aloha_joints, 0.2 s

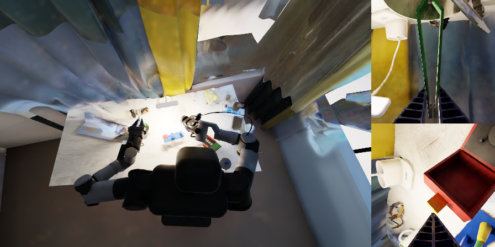R joints -63 -37 72 -98 -34 45 46, 437 53 95, 49 43 -76, -58 -49 -65, 0. L joints 13 71 -27 -127 134 -39 -16, 411 330 190, 93 -2 -37, 3 100 1, 18. Camera 42 21 1297, 30 0 -95, 3 -100 1
[0.220, 1.247, -0.464, -2.212, 2.341, -0.689, -0.273, 0.18, -1.092, -0.650, 1.261, -1.707, -0.593, 0.792, 0.801, 0.00]

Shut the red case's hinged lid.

[0.204, 1.181, -0.490, -2.140, 2.277, -0.653, -0.290, 0.00, -1.097, -0.665, 1.262, -1.697, -0.615, 0.775, 0.786, 0.00]
